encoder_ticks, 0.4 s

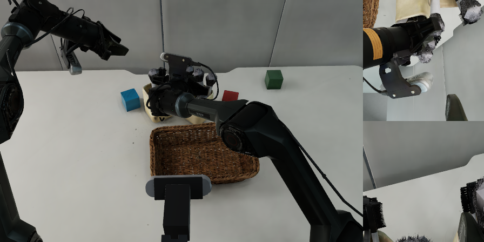R joints 46 141 -111 -75 61 104, 523 -41 156, 83 -33 -44, -36 -93 1, 18. L joints -2 112 -106 -46 65 -108, 480 143 311, 35 -68 -65, 90 44 2, 40. Camera -240 -1 834, 66 -2 -75, -3 -100 0
2577,3648,784,1191,2741,3229,18,2022,3323,841,1523,2791,822,40

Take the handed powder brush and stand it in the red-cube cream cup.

2573,3666,794,1177,2749,3255,0,2022,3323,841,1523,2791,822,40
